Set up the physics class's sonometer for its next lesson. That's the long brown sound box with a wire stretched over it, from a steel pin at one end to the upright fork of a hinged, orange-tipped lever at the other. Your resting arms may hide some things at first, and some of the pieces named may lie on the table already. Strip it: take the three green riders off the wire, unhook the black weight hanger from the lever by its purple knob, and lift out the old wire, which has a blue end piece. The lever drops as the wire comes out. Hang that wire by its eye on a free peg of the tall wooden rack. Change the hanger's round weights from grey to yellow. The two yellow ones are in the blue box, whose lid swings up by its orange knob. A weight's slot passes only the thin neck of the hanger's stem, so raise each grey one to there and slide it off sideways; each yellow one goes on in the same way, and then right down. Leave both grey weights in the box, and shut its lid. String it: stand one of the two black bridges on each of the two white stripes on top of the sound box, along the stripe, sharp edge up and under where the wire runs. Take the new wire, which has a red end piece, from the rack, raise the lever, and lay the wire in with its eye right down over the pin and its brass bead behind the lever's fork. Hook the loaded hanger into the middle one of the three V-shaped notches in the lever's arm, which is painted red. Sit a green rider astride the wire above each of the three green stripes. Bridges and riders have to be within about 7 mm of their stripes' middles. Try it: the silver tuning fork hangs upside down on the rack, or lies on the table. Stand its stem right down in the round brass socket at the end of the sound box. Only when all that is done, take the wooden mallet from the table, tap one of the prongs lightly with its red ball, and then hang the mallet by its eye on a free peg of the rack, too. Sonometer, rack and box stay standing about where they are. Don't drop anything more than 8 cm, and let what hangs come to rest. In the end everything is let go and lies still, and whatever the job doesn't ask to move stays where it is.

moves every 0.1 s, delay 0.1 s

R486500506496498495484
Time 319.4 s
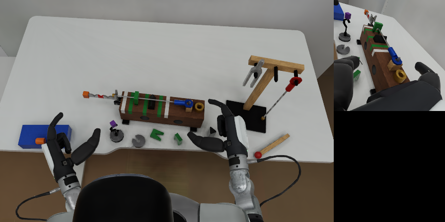C564 R542684331425528560547459578097e561665237 L448687326536499593408485535102e459677228

R473500512492497491484
R472499513492497490494
R471500513491496489481
R468501514490496487480
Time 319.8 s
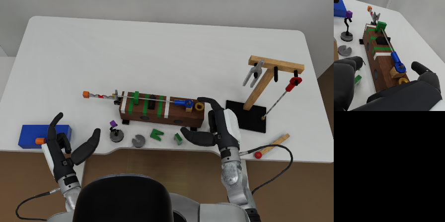C564 R533684335427540555541461583072e561666241 L448687326536499593408485535102e459677228

R472502512491496489494
R472503511491497488490
R469504513490497488489
R473502511491497489500
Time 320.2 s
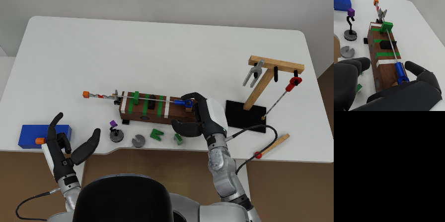C564 R521683340430555546531465589052e560667251 L448687326536499593408485535102e459677228

R475505510490498488500
R471503512490497487500
R476503511491498489500
R478507510490499488500
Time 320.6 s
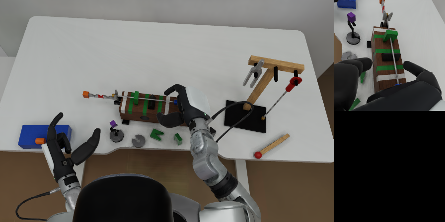C564 R510683344435567536522471593052e556667268 L448687326536499593408485535102e459677228

R479506512491499488500
R479504513492499488500
R490504509495500492500
R494504508496501493500
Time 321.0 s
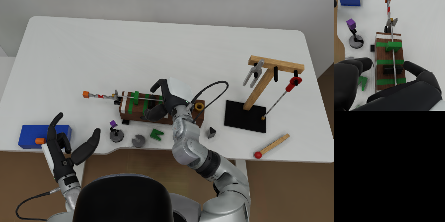C564 R501685347442578526515479597052e550663281 L448687326536499593408485535102e459677228

R493499509497500494500
R490495511498500494500
R492497509498500495500
R493499507498500495500
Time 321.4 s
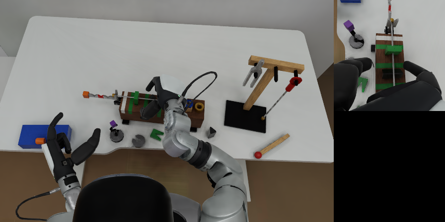C564 R498685349447582522513483598052e546659287 L448687326536499593408485535102e459677228

R494498507499500496500
R494497508499500496500
R494496508500500496500
R495495508500500497500
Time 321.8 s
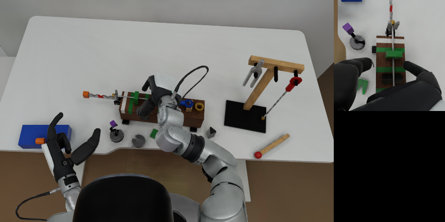C564 R495686350450585519511485598052e543657290 L448687326536499593408485535102e459677228

R497495506
R499494506
R500493505
R500493505
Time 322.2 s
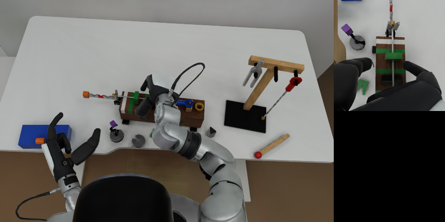C564 R495687350451585517511487598052e542656291 L448687326536499593408485535102e459677228

R499492505
R500492505503500499500
R500494505
R501496504e497502499
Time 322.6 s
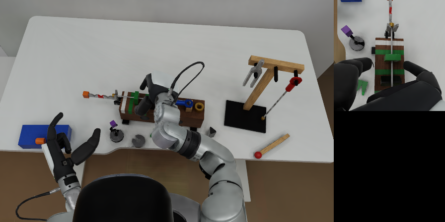C564 R494685350451585518511486598052e541656291 L448687326536499593408485535102e459677228

R502497503
R501497503
hold
hold
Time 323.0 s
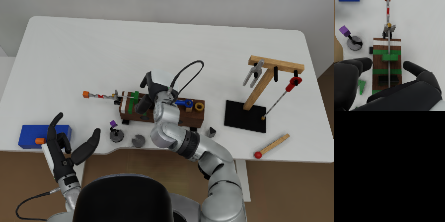C564 R494684351452585519511484598052e541656291 L448687326536499593408485535102e459677228

hold
hold
hold
hold
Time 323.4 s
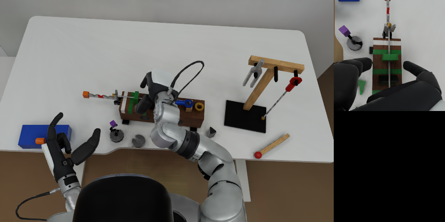C564 R494685351452585519511484598052e541656291 L448687326536499593408485535102e459677228

R497505501
R494509502
R494511503
R495507503
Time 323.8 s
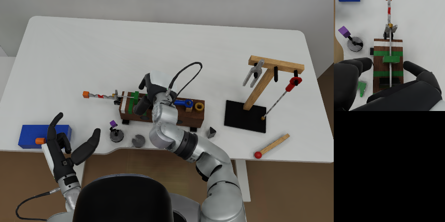C564 R492687351451585518511485598052e539657290 L448687326536499593408485535102e459677228

R498506503
R497506503
R496506503
R495506503
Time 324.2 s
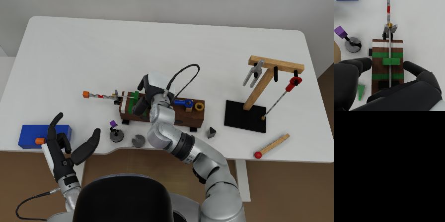C564 R491690352451585519511485598052e538659289 L448687326536499593408485535102e459677228

R497504501
R498503501500500500488
R498502500500500500488
R499502500500500500491
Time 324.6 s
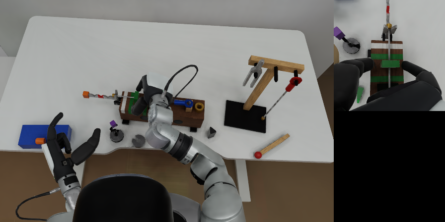C564 R491691353452585519512485598040e537659289 L448687326536499593408485535102e459677228

hold
R498500499
hold
hold
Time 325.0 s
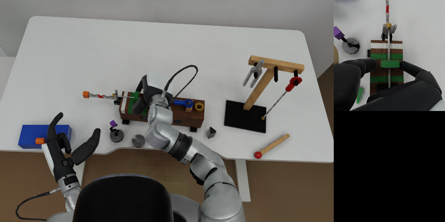C564 R491691353452585519512485598036e537659289 L448687326536499593408485535102e459677228

hold
R498500499500500500478
R498501499500500500478
R499501499500500500487
R499500499500499500487
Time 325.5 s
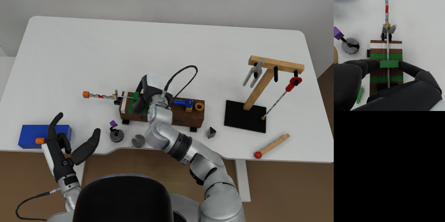C564 R491691353452585520512484598029e536659289 L448687326536499593408485535102e459677228

R499500499499499500487
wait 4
R500492500
R500484500
R503478500
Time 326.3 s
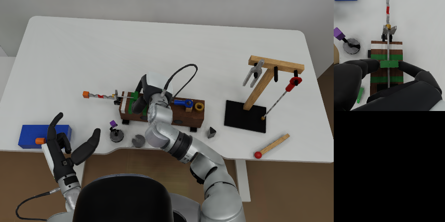C564 R490689352451586517510486598029e537658290 L448687326536499593408485535102e459677228

R506476501502502500490
R519468501502503500490
R530459500502503500490
R537459497
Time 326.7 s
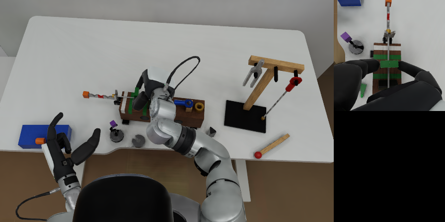C564 R495679352452586519511485598029e542652293 L448687326536499593408485535102e459677228

R540465494
R538482488499505502490
R538492488499509503490
R532499488500510503490
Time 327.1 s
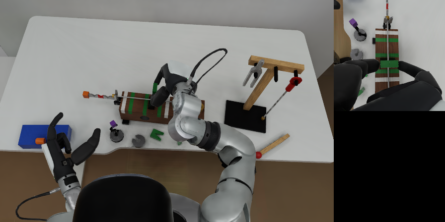C564 R507674347452586515513490599029e552648293 L448687326536499593408485535102e459677228

R537500492502512501490
R539501492503512500490
R540505490503511500490
R529502494503508501490
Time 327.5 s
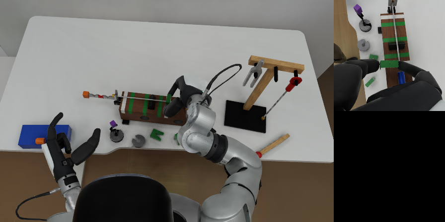C564 R519678341453587517523494597029e557653286 L448687326536499593408485535102e459677228

R528502495503509501490
R531505492502509500490
R540510488501511500490
R530504493502508500490e504517474
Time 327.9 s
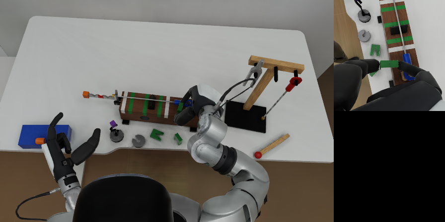C564 R528683336453587518531497595029e561658278 L448687326536499593408485535102e459677228

R529503494503508500490e500518473
R535504494503510498490
R542510488501511498490
R530504493502508499490e499511474
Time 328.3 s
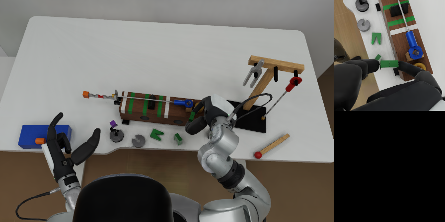C564 R537687332455587521539498592029e562663268 L448687326536499593408485535102e459677228

R526508491501508500490e494513473
R529514489500510499490
R532515489500511498490
R516521493501507498490
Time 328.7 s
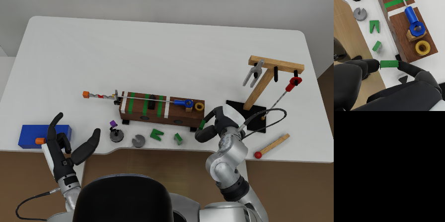C564 R545692327456587523548501588029e560667259 L448687326536499593408485535102e459677228

R500529495501503499490
R497526496
R496523498
R494522499
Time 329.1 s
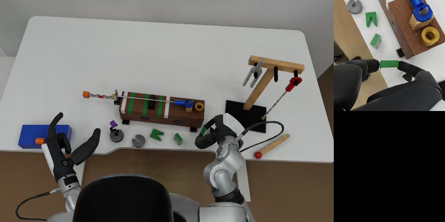C564 R544699326456586525550500587029e556670253 L448687326536499593408485535102e459677228

R491524498500502499490
R493521497
R494518497
R498512497
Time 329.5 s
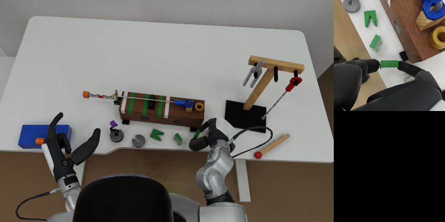C564 R540707326456586526551500586029e551672251 L448687326536499593408485535102e459677228

R499511497
R501510497
R500512497
R501511497
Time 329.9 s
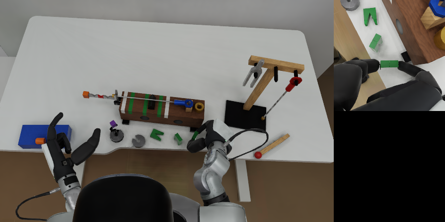C564 R539710326456586526550500586029e549673250 L448687326536499593408485535102e459677228

R502511497
R502510497
R502507497500501499525
R503505496500501499525
